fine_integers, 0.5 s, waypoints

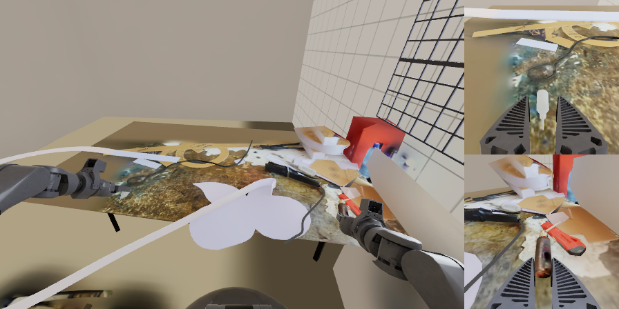R 386 -413 25, 78 -25 -57, -36 -93 -9, 33. L 515 511 49, 71 -4 -70, -7 -100 0, 55. Base. Camera -119 26 599, 86 0 -50, 0 -100 1
38561,-41322,2518,26492,-5556,14062,3272,51501,51099,4867,28753,-1002,12064,5461,0,0,0

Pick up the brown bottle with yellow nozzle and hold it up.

38523,-41312,3261,26510,-5549,14051,0,51131,51169,7359,28750,-993,12079,5570,-5,6,0
